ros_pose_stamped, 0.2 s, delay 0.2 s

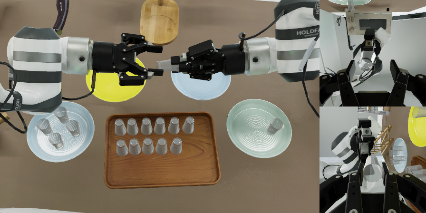R 466 -22 199, -11 99 -12, 2 -11 -99, 33. L 473 17 203, 8 -99 -9, 100 8 2, 68. Camera -16 3 850, 49 1 -87, 6 -100 2
right_pose: {position: {x: 0.4662, y: -0.0221, z: 0.1994}, orientation: {x: -0.746, y: -0.044, z: 0.033, w: 0.664}}
right_gripper: {position: 0.0334}
left_pose: {position: {x: 0.4727, y: 0.0167, z: 0.2029}, orientation: {x: 0.506, y: 0.539, z: -0.450, w: 0.500}}
left_gripper: {position: 0.0676}

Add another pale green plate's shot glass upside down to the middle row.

right_pose: {position: {x: 0.4752, y: -0.0181, z: 0.1935}, orientation: {x: -0.705, y: -0.028, z: 0.030, w: 0.708}}
right_gripper: {position: 0.0002}
left_pose: {position: {x: 0.4742, y: 0.0129, z: 0.1941}, orientation: {x: 0.479, y: 0.519, z: -0.479, w: 0.522}}
left_gripper: {position: 0.0678}
